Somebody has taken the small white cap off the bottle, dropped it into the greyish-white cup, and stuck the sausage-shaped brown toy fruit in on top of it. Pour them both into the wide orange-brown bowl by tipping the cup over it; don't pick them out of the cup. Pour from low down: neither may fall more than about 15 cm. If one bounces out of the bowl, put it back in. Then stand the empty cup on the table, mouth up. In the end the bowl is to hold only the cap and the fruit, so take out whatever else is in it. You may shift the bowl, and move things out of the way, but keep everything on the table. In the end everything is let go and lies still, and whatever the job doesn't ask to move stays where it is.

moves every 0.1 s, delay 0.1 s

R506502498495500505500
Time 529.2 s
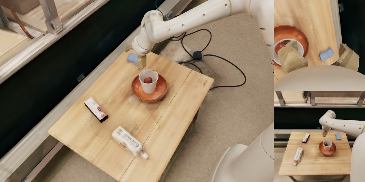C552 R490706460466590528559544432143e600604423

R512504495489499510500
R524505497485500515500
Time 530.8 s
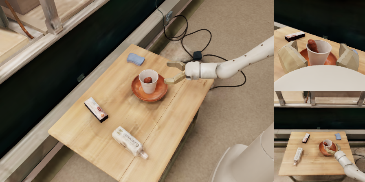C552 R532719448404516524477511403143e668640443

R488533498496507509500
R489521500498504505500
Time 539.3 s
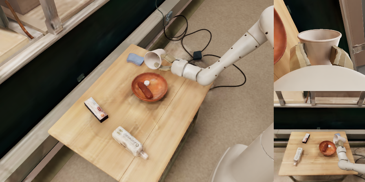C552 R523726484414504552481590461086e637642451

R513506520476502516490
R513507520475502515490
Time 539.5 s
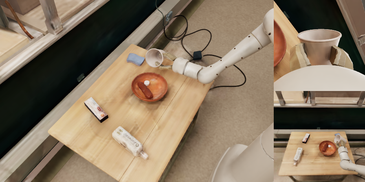C552 R525726488414503552470578445086e642645452

R513508520475502515490
R512506520476503516490
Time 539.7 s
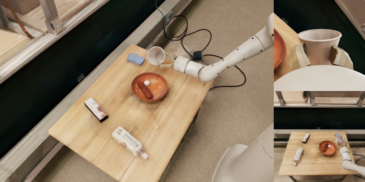C552 R527728491414503552462563432086e648649452

R513508520475503515490
R512508519475502516490
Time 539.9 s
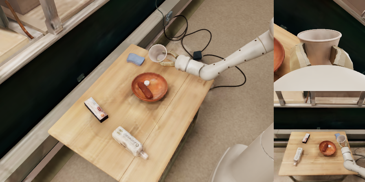C552 R529729495415503552454544423086e653653452

R512511518477502515490
R510518515477502515490
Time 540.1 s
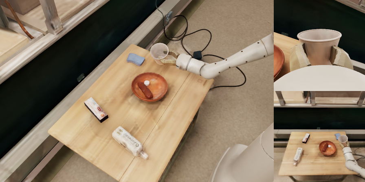C552 R531730498415503552450525417086e657658452

R507522510481502512490
R505525505485501509490
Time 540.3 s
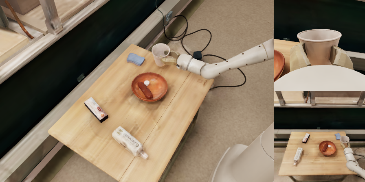C552 R532734500415502553447508416086e660664452

R502520502492501505490
R501516501
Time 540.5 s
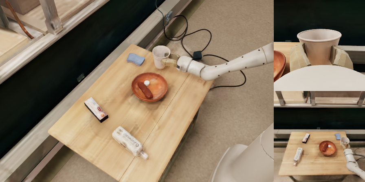C552 R533738501415502553447500415086e661668453

R499509500499500500540
R498505499499499500540
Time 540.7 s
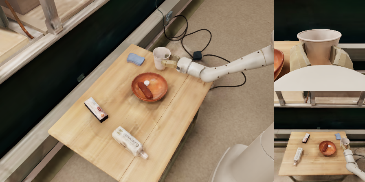C552 R533740501416502554446500416092e661670453

R499502499500500500540
R499502499500500500530
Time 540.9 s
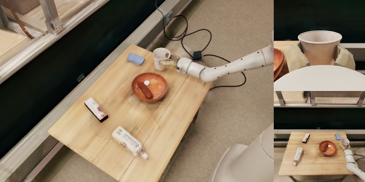C552 R533740501416502554446500416127e661670453

R498502499500500500516
R498502499500499500507
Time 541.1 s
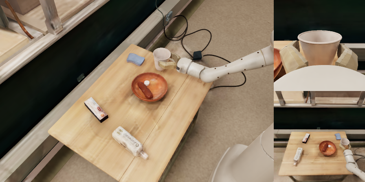C552 R533740501416502554446500416141e661670453

hold
hold
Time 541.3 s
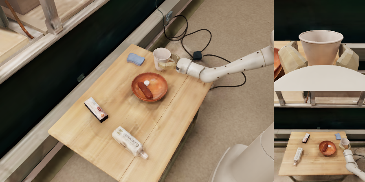C552 R532741501415502553447500415142e661670453

hold
R512494493
R523487485
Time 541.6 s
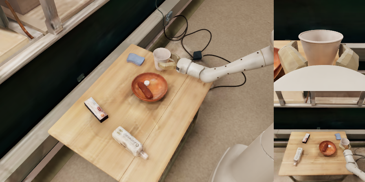C552 R533741499415503553447500415142e662669452

R533470484
R534458483
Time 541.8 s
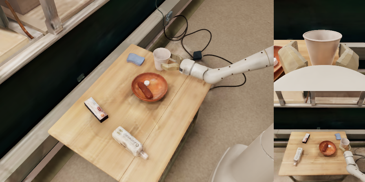C552 R539737495415503553447499415142e668665450

R528455489
R520459493
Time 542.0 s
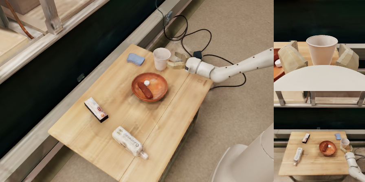C552 R545728492415503553447499415142e674658447

R510475497
R504490499
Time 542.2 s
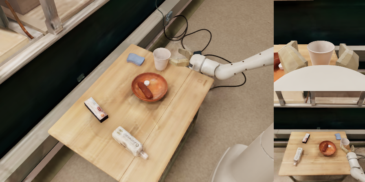C552 R547722491415502553447500415142e676654445

R501498499
hold
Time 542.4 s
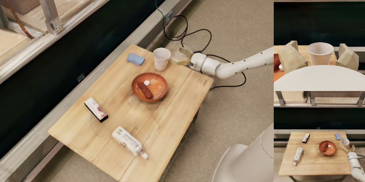C552 R547722491415502553447500415142e677653444

hold
hold
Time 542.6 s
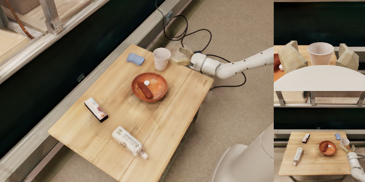C552 R548722491415502553447500415142e677653444

hold
hold
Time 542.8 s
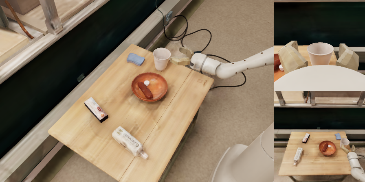C552 R548722491415502553447500415142e677653444

hold
hold
